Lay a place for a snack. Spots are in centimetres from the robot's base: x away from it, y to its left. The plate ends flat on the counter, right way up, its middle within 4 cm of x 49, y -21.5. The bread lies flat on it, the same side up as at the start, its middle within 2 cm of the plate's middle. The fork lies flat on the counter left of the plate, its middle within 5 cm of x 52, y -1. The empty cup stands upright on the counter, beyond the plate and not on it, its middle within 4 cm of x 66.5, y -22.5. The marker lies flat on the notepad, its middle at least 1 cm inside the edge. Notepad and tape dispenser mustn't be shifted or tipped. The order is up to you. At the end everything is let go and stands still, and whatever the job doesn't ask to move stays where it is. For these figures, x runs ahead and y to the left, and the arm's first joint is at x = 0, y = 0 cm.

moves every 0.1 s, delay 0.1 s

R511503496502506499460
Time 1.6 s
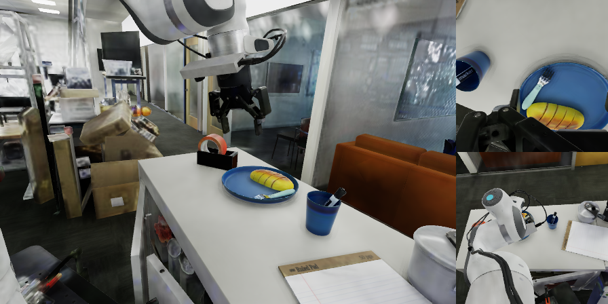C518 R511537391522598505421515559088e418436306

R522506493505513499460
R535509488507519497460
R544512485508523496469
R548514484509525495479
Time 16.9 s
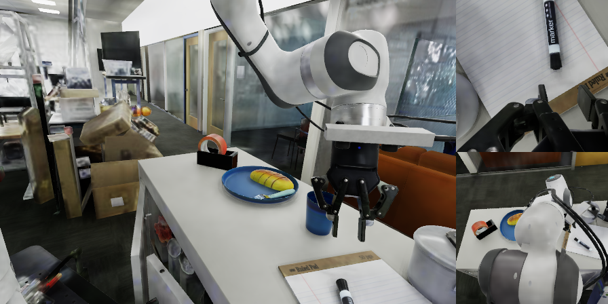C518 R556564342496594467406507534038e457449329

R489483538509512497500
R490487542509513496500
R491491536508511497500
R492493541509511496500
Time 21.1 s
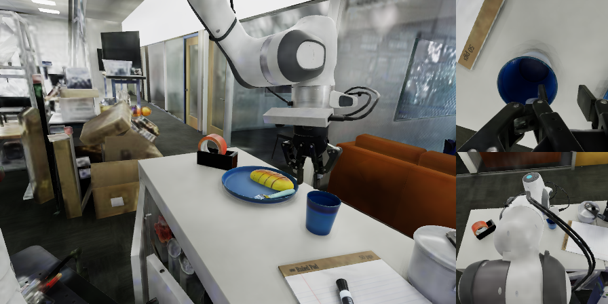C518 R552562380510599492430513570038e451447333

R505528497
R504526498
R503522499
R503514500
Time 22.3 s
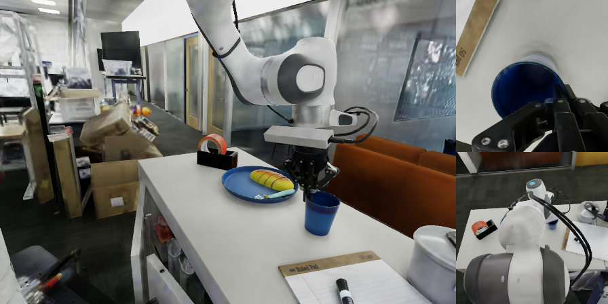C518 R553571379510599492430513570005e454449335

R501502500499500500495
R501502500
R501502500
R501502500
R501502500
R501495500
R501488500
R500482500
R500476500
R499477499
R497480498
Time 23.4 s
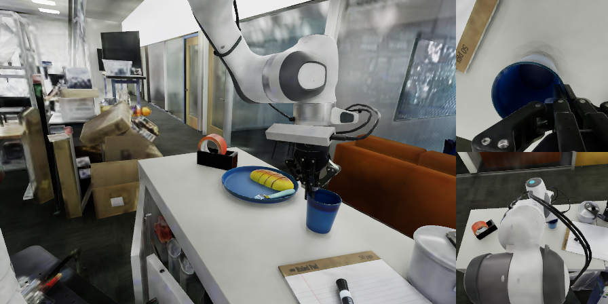C518 R554569380510599492430513570005e454449335

R495484497
R494486497
R494487497
R494487497
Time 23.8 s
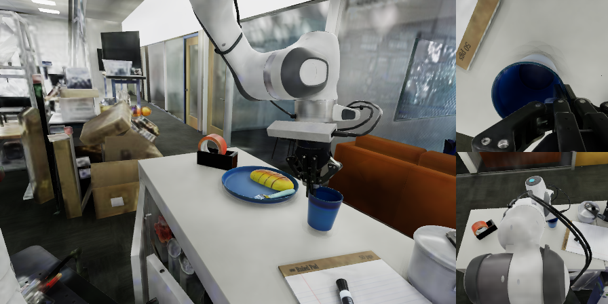C518 R554568380510599492430513570005e454449334

R495487497
R497490497
R498495497
R499500497
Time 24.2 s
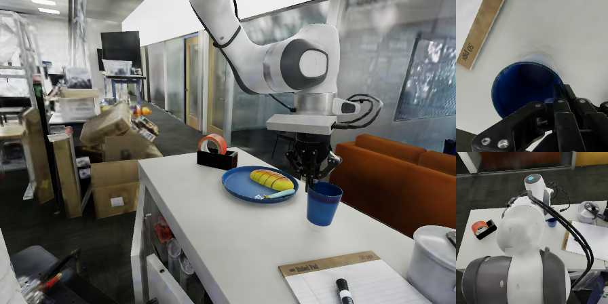C518 R553564380510599492430513570005e453448333

R499503498
R499504498
R500503499
R501502500
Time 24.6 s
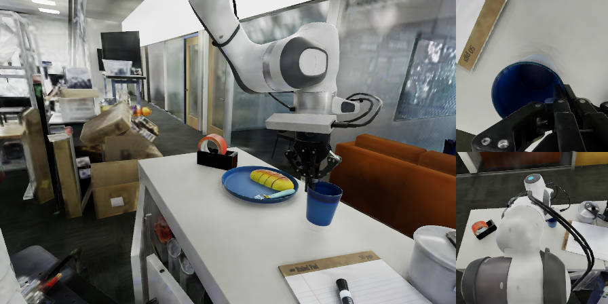C518 R553565379509599491429513570005e452448333

hold
R502501501
R502501501
R502501501
R502501501
R501501501
hold
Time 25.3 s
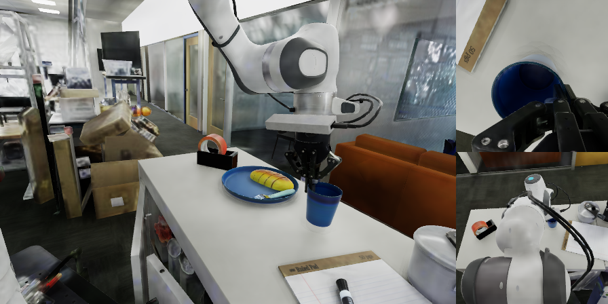C518 R553565379510599491430513570005e452448333

hold
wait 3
R510500511
R519501522
R528502531
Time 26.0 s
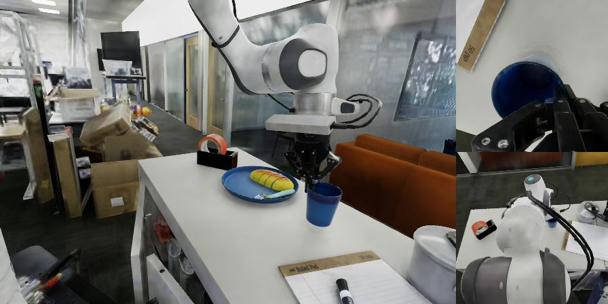C518 R554565380511599492430513570005e453449334

R531503535
R529505534
R523505528500501503495
R518508523500501504495
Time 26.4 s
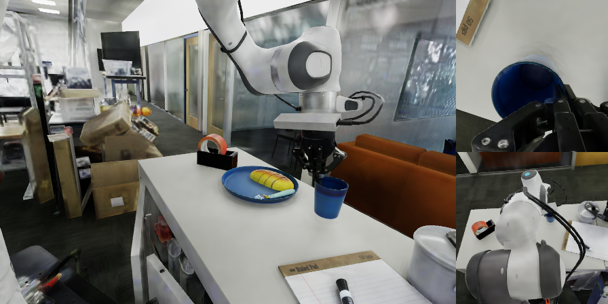C518 R561565388513599491430516569005e457453339

R514510519501501504495
R510510517501501504495
R508510516501501504495
R506509514501501504495
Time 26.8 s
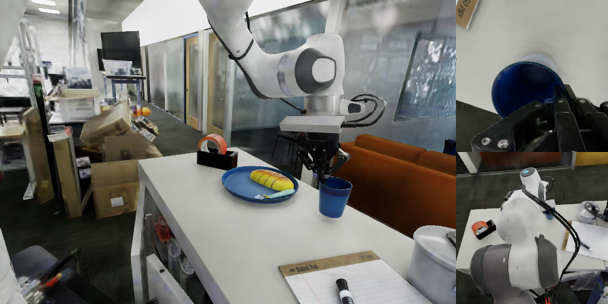C518 R565568392513599490429516569005e461457342

R503506512501501504495
R501507509502501504495
R499508508502501504495
R499510507502502504495
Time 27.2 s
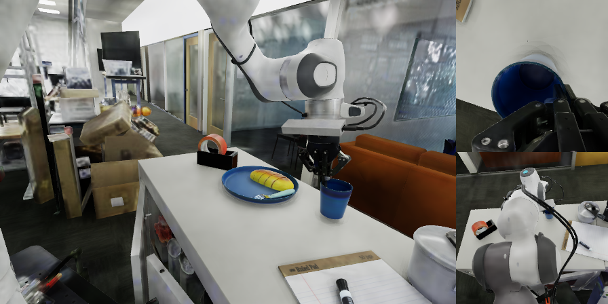C518 R566569393513599490429516569005e463459343

R499508507502501504495
R500506507502501504495
R500504508502501504495
R500502508502501503527
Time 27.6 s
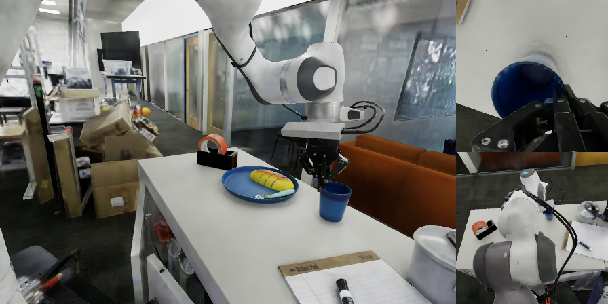C518 R566571393513599490429516569005e463459344

R500502507502501503527
R499502507502501503525
R499502506502501503515
R499502503501500503506
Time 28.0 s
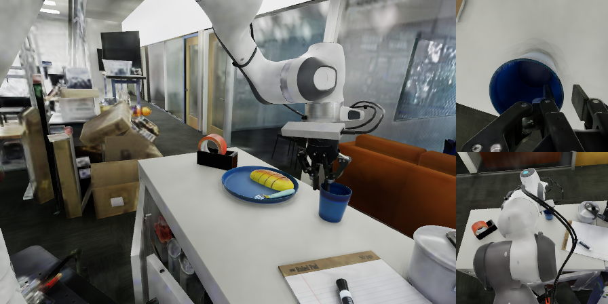C518 R566571395511599491430515570032e464460344

hold
hold
hold
hold
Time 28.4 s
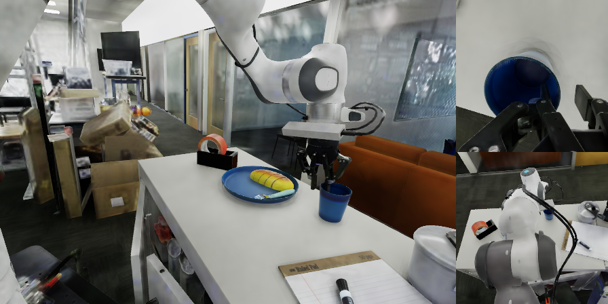C518 R566572395510599491430513570032e464461344

hold
hold
hold
hold
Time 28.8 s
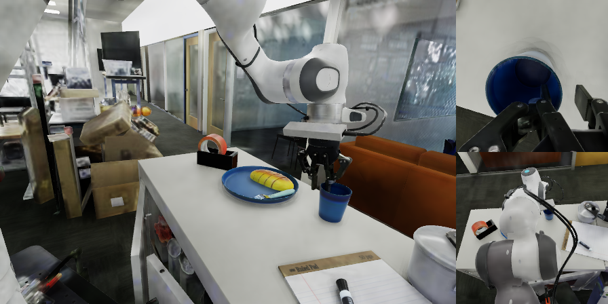C518 R566572395509599491429513570032e464460344

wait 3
R499488499
R499477499
R496468501501501500500
R492462503501502500500
R478467509502505501500
R466474515502508502500
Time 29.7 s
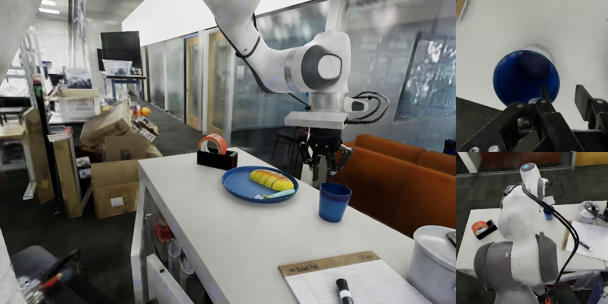C518 R565563396509599492430512570032e462458343

R465483515502509502500
R459493517502511502500
R455500516502512502500
R464502510502510501500
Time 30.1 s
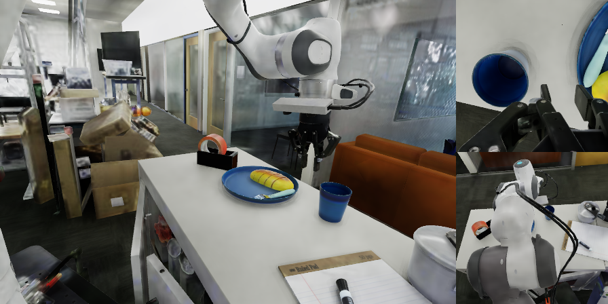C518 R556559402505600494435508576032e459455342

R466511508502510501500
R469518507503511501500
R477517504502509500500
R480521504503509499500
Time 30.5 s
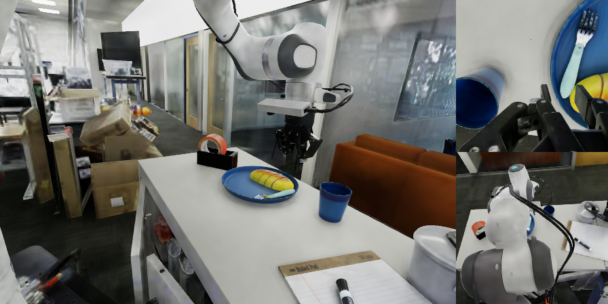C518 R547563406502600495441505581032e456454343

R483521505503509499500
R485521505503509499500
R488516504502507499500
R491515503502506498500
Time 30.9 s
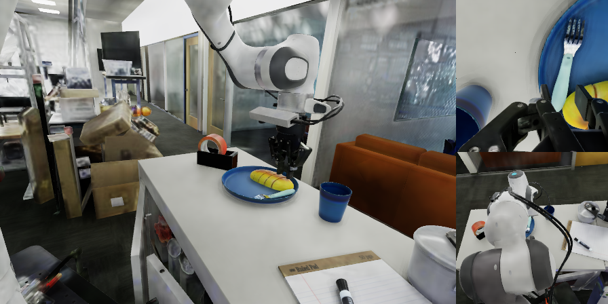C518 R543569407500600497446502584032e456454343

R493514504502506498500
R494514504502506498500
R494514504502506498500
R495513504501505498500
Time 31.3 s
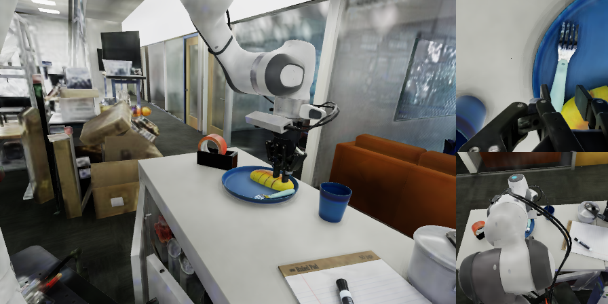C518 R541571408499600498449501586032e456454343

R495513503501505498500
R496513504501505498500
R497511503501504498500
R498509503501504498500
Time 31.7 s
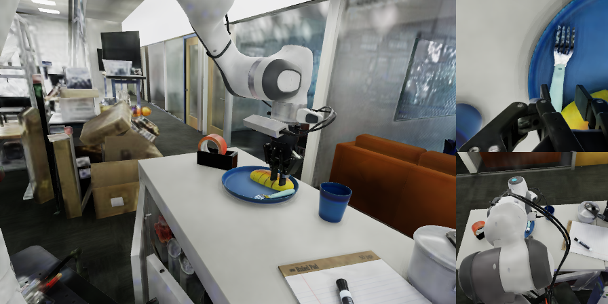C518 R540574408499600499451501587032e456454344

R499506502501503498500
R500505502501503498500
R500504502501503497500
R500504502501502497500
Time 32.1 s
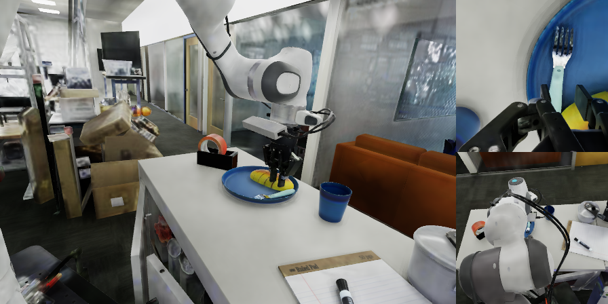C518 R540575409499600499452500588032e456454344

R499504501
R499502499
hold
R501498497
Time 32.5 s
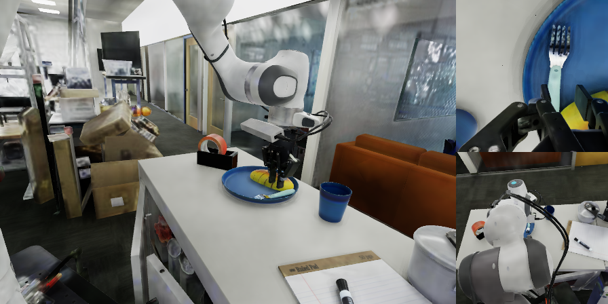C518 R539576409501600500453500588032e455454344

R501498498
R500497498
R500498499
R499498499
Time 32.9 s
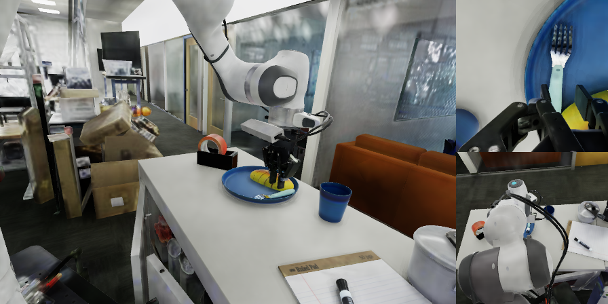C518 R540576409501600500454500589032e455454344

R499498499
R499499499
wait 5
R499508498500502500500
R497516498500504500500
R498522498500504500500
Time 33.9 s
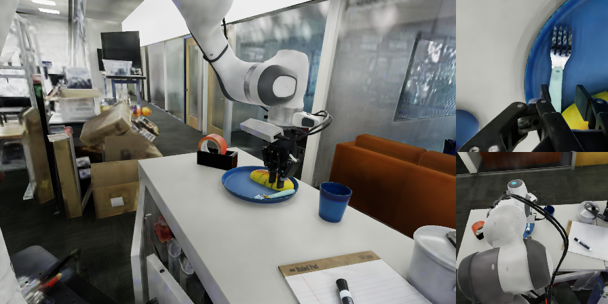C518 R539577408501600500454500589032e455454344

R499524500
R501524502
R503522504
R504517505
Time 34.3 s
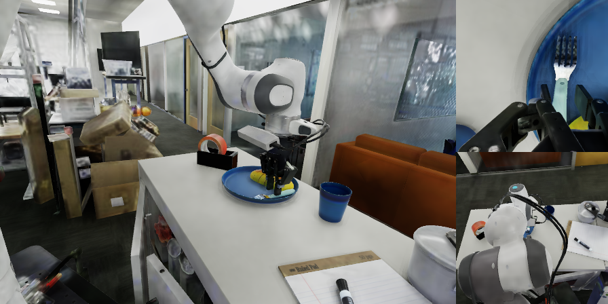C518 R538582407501600499456501590032e456455345

R504512505
R504508505
R504506506
R504506506501501500468
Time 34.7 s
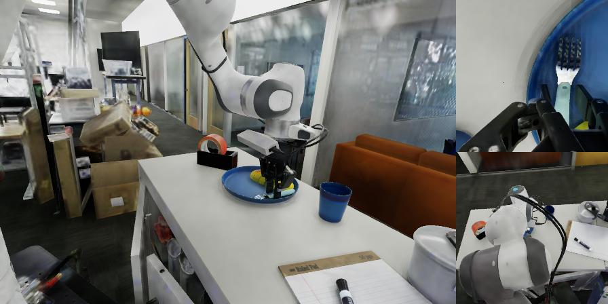C518 R538583407501600499456501590032e456456346

R504506506501501500468
R503505505501501500471
R503504505500501501482
R502505503500501501491
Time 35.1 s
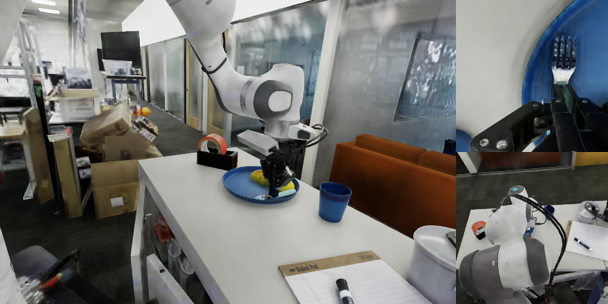C518 R538584408502600500456501590000e456456346

R501505502
R501505502
R500505501
R500505501
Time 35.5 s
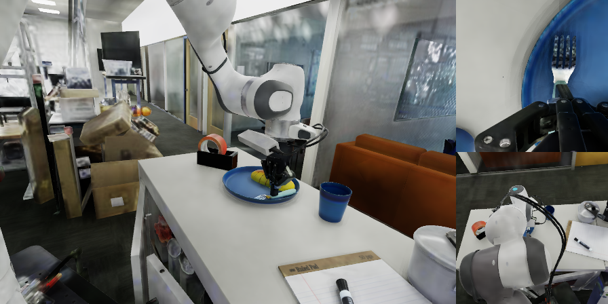C518 R539584408502600500457501590000e457456346

R499505501
R499505501
R499505501
R499495501
R499486501
R499477501
R499470500
R497473498
R496478497
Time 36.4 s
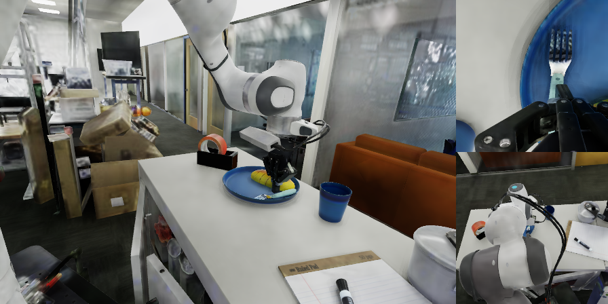C518 R540580410502600500457501590000e456456346

R495484495
R494488495
R494489495
R495489495
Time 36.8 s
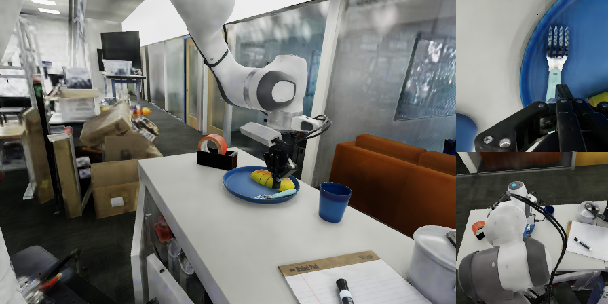C518 R540578409502600500457501590000e456455345

R496490495
R497492496
R497496498
R498500499
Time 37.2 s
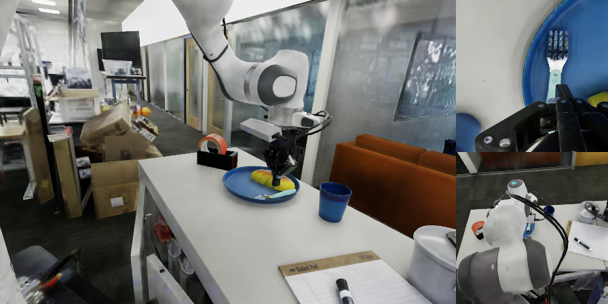C518 R539575409501600500457501590000e455454344

R498502499
R498503499
R499503499
hold
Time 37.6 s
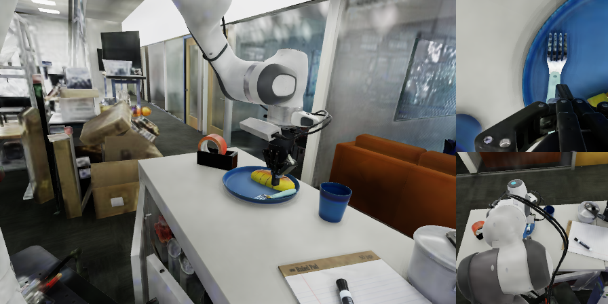C518 R538576408500600499457501590000e455454344

hold
hold
R502500501
hold
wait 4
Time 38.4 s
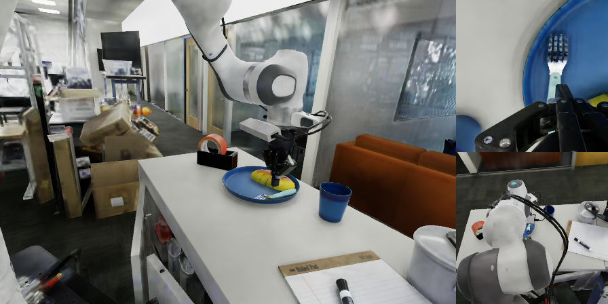C518 R539576408501600500457501590000e455454344

hold
hold
hold
R501503500500499500531
R502506500500499500531
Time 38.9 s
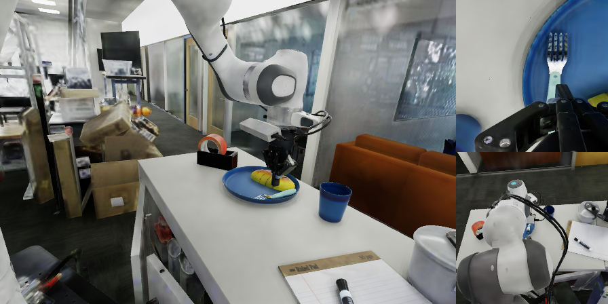C518 R539576408501600500457501590003e455454344

R503507500500499500528
R503510500500499500518
R504512500500499500509
R505512501
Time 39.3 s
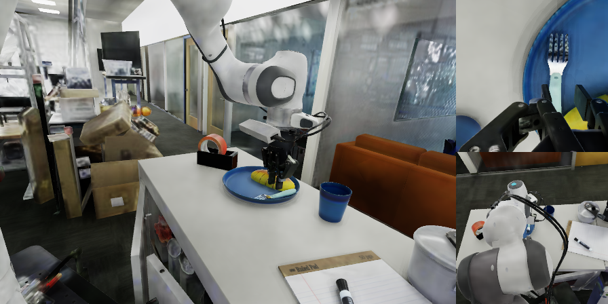C518 R539577408501600500457501590031e455454344

R505513501
R505513501
R504513502
R504513502
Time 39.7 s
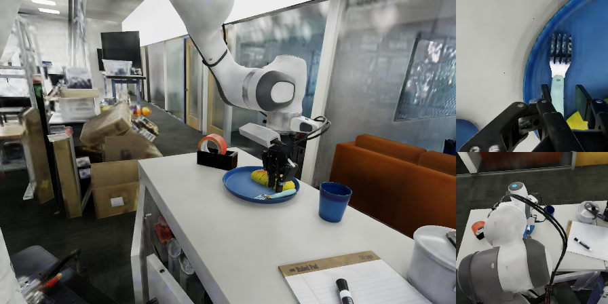C518 R539580408501600500457501590031e456455345

R504513502
R504513502
R503513502
R503513502
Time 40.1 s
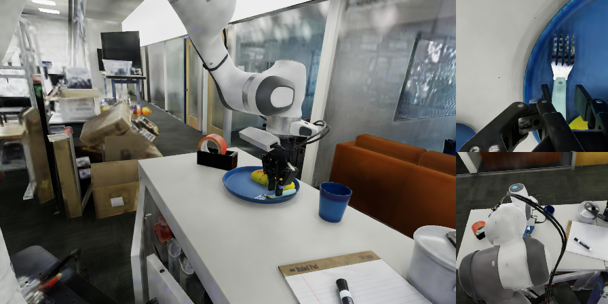C518 R539582408502600499457501590031e456456346

R503512502
R503511502
R503511502
R502511502
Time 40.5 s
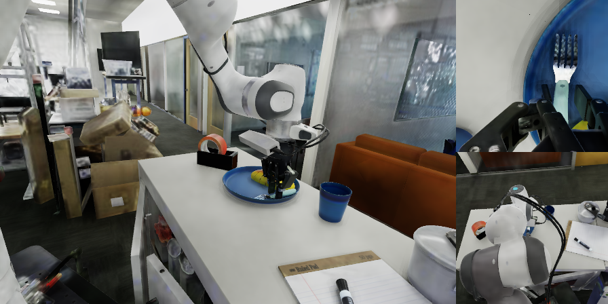C518 R539584408502600499457502590031e457457347

R502511502
R502511502
R502509503
R500500500500500500500
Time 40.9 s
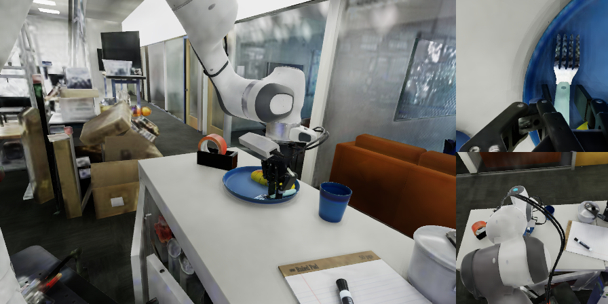C518 R539585408502600499457502590031e457457347

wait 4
R500501500
R500501500500500500469
R500501500500500500469
R500502500500500500472
R500502499500500500482
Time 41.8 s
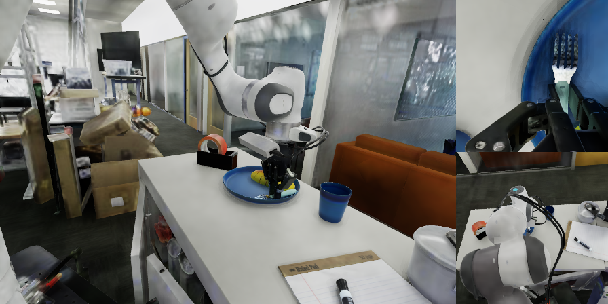C518 R539585408502600499457502590015e457457347

R500502499500500500485
R500502499500500500485
R500502499500500500485
R500502499
R500502499
R500502499
R500502499
R500492499
R500481499
R500473499
R499465499
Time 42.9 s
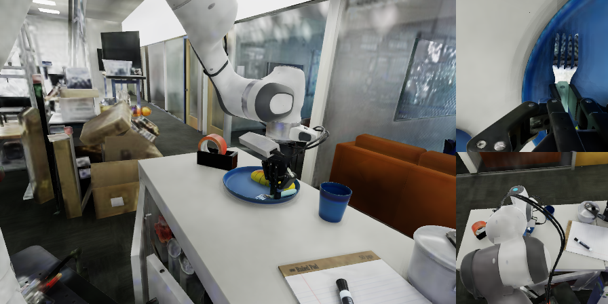C518 R540584408503600500457501590015e457457346

R497470499
R496477499
R496486499
R496491498
